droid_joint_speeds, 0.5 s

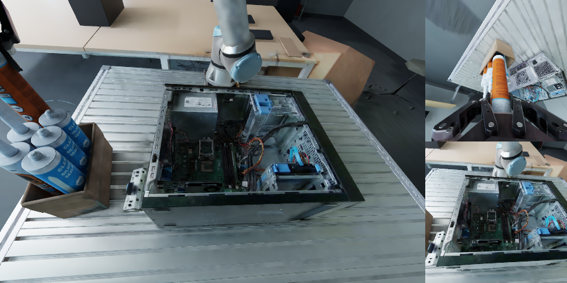R joints 17 -66 71 -68 -49 -126, 462 -449 305, 53 51 -67, -69 72 0, 48. Camera 737 -123 486, -60 11 -80, 5 99 10

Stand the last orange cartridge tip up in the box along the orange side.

[0.00, 0.02, 0.12, -0.14, 0.00, 0.00, 0.58]
